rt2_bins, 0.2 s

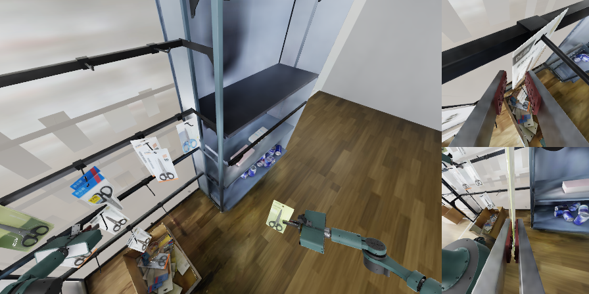R 516 -288 667, 41 78 -46, 82 -54 -20, 2. L 485 545 688, 71 15 -69, 20 -98 0, 21. Base. Camera 304 0 1383, 68 0 -73, 0 -100 0

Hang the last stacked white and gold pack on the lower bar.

0 128 128 128 128 128 128 255 133 129 126 128 128 123 190 128 128 128
